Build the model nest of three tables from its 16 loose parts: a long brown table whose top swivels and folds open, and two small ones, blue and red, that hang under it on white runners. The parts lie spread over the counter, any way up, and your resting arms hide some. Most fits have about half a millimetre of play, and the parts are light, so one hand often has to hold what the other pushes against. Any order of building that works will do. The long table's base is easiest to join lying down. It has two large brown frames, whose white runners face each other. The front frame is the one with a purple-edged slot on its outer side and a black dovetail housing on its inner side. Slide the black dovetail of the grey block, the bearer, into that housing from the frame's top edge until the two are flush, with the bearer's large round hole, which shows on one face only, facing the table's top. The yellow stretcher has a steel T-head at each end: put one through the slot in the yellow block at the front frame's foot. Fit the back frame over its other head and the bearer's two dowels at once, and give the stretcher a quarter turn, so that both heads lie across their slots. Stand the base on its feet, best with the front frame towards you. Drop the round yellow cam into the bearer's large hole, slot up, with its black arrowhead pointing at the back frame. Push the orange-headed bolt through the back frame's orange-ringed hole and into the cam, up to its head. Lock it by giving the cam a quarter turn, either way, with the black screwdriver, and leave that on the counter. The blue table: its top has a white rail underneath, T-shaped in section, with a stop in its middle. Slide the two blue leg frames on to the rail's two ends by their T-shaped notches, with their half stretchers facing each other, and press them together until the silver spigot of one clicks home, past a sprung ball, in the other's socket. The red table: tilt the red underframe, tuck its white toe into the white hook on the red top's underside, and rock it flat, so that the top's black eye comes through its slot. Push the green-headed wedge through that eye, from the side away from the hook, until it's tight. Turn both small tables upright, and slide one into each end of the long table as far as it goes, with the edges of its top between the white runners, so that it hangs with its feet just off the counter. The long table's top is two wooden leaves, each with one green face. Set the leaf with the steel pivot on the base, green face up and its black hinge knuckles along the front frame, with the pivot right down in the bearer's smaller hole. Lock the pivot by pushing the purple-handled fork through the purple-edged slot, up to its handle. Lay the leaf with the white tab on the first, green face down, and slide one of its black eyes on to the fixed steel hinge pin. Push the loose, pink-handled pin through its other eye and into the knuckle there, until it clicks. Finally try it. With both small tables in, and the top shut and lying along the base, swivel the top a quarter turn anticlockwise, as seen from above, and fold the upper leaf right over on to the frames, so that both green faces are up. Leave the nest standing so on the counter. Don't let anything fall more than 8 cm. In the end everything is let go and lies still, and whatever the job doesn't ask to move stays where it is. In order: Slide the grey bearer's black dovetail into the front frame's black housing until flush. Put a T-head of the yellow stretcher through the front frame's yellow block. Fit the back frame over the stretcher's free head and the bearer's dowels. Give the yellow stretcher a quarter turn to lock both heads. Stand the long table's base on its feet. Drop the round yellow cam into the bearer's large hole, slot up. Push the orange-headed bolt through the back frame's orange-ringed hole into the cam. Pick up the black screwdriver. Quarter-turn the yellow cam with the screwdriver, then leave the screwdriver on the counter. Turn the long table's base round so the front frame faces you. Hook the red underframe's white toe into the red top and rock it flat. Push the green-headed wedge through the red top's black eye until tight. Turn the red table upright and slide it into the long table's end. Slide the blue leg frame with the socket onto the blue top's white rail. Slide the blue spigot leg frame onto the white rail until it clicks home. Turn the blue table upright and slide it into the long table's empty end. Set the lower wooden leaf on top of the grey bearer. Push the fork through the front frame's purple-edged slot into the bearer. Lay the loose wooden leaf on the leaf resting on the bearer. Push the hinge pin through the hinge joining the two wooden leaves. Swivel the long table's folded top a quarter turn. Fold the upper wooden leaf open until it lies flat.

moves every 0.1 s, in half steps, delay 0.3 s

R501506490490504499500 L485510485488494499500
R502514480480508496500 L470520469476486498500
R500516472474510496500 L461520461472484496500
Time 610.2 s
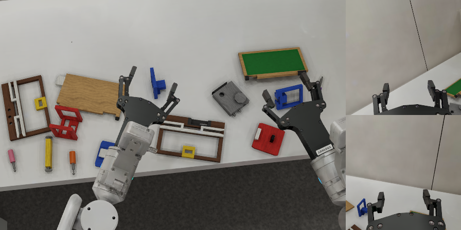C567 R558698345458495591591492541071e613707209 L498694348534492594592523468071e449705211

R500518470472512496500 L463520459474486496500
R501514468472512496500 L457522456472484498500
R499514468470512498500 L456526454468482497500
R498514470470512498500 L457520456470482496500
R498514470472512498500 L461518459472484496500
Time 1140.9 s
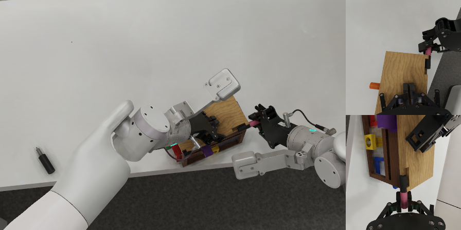C567 R550740345457570557470430564010e634669253 L528735343553576539557502418003e447669256

L498506496
L500500500500500500500
R498500500500500500514
R498500500500500500513
R500500500500500500510
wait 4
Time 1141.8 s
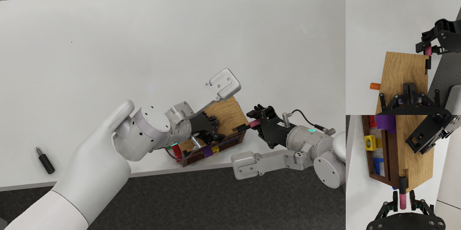C567 R549740345457570557470430564021e634669253 L528735343553576539557502418003e447669256

R504494494 L494490498
R509488491 L492476495
R518472479 L488460495
R527458470 L487448493
R520470482 L459470505500490502500
R510488497 L438492517496480504500
L451502514496484502500
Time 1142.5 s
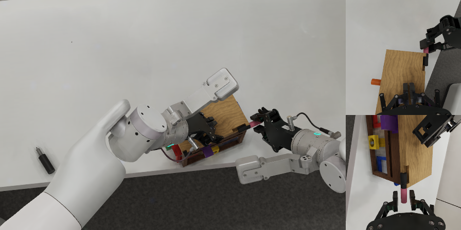C567 R551737341457571556469430565021e636668251 L526731341552576538557501418003e444668255

L455504512496484502500
L451506514496482504500
L451504514496484504500
L473500508498492500500
L479500508498492500500
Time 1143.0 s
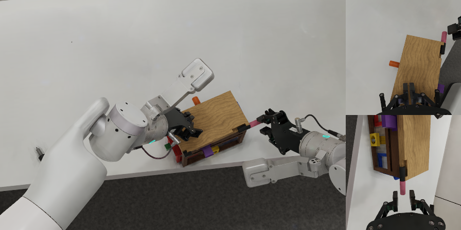C567 R553734340457571557470430564021e639666249 L513730344544579542568501427003e439667253

L477500508498490500500
L475500508498492502500
L479500506498494502500
L485498507500494500500
L487496507500494500500
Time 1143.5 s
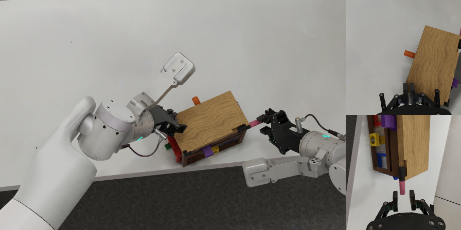C567 R553734340457570557470430564021e639666249 L505731346539581544575501433003e438667251

L488500503
L488498505498496500500
L488498505500494500500
L494496505
hold
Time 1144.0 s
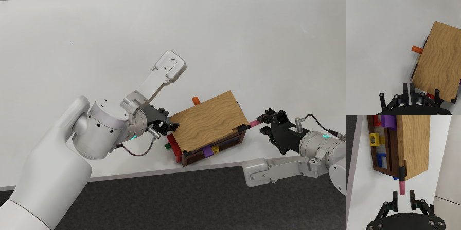C567 R553734340457570557470430564021e639666249 L501732347536582545577501437003e437667251

hold
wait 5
L502510500
L502522500
L504532494
L505534492
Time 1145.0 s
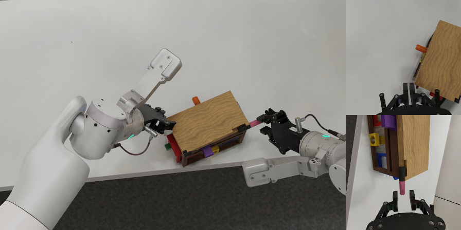C567 R553734340457570557470430564021e639666249 L500732348535582546579501439003e437668250

L499522482498496500500
L494510471498490500500
L493502467500488500500
L497504466500488500500
L501504464498488500500
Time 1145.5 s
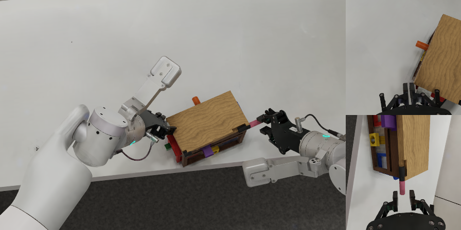C567 R553734340457570557470430564021e639666249 L500737346534582547580501441003e437671249

L501504462498488500500
L505502462500488500500
L507504462500488500500
L511504465498488498500e493514481
L513504465498488498500e495512484
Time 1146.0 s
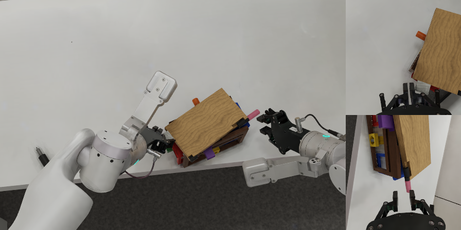C567 R553734340457570557470430564021e639666249 L498737338528582551587501451003e433676242

L513502467500488500500
L517504465500488500500
L519502467500488500500
L523502466498488498500
L525500468500488498500
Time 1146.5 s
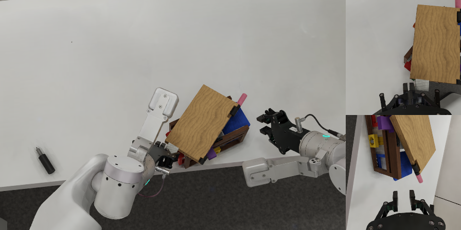C567 R553734340457570557470430564021e639666249 L500737330521582554593501463003e433681237

L527502470500488498500e513516493
L530502472500488498500e516516497
L530502472500490500500
L532502473498490500500
L530502478498490500500
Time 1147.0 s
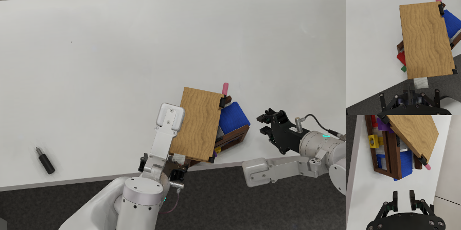C567 R553734340457570557470430564021e639666249 L504737323514581556597500475003e435686234

L521500488
L515500491
L513500493500496500500
L515500491
L517502489500496498500
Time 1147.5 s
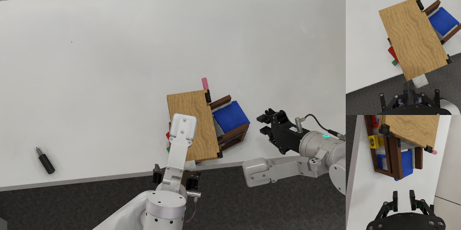C567 R553734340457570557470430564021e639666249 L509737319510582557598500483003e440690233

L515502491
L517502489500498500500
L515500491500496500500
L517502489
L513502491
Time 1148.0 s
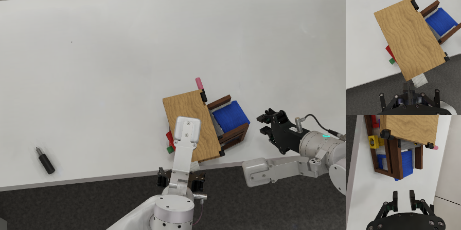C567 R553734340457570557470430564021e639666249 L511737318507581558599500487003e442692233

L508502495
L504502496
L504502496
L504502496
L504502496
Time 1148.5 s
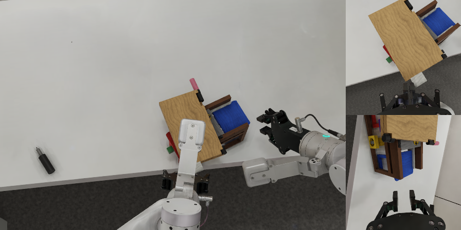C567 R553734340457570557470430564021e639666249 L513737317507581558599500489003e444693233

hold
hold
hold
hold
hold
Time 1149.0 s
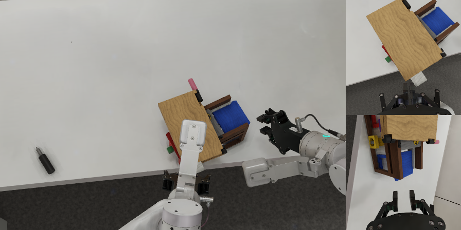C567 R553734340457570557470430564021e639666249 L513738316507581558599500488003e444693233

L490492495
L481486488
L477466486
L485450487
L492464495
L494484503
L494496503
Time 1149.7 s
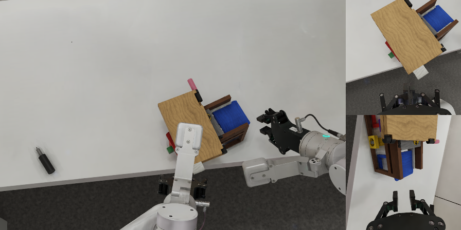C567 R553734340457570557470430564021e639666249 L511733313507582557599500488003e442693232

L496498504
L496498504
L496498504
L496498504
L498498504
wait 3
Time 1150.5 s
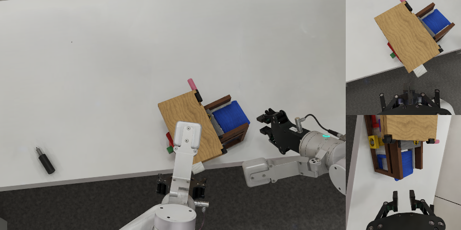C567 R553734340457570557470430564021e639666249 L511730313507582557599500488003e441692232

hold
R500500500496508504500 L503504510500488500500
R500500500493514507500 L506508521500480500500
R496500498493512509500 L512508521500484500500
R496502496493510507500 L507504519500488502500
R496502498496508504500 L501502514500492502500e492450548
R494500498493516509500 L497498510
